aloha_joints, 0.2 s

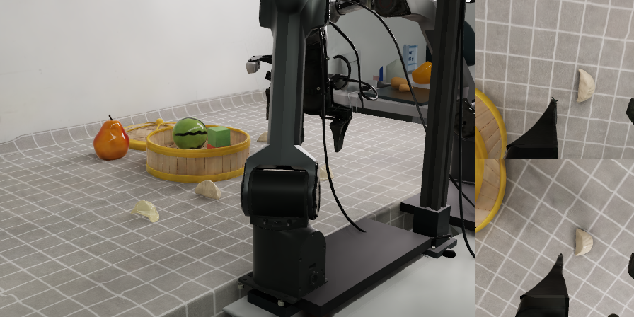R joints 2 121 -99 9 60 -35, 476 -260 75, 20 12 -97, 54 -84 1, 75. L joints -58 117 -94 -6 57 28, 227 -103 77, 4 -24 -97, -99 -12 -1, 80. Camera -479 900 401, 65 -70 -28, -73 -68 0
[-1.004, 2.050, -1.633, -0.110, 1.003, 0.493, 0.80, 0.030, 2.113, -1.734, 0.149, 1.050, -0.611, 0.75]

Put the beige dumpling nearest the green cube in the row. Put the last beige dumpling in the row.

[-1.012, 2.059, -1.635, -0.114, 1.004, 0.494, 0.80, 0.030, 2.113, -1.734, 0.149, 1.050, -0.611, 0.76]
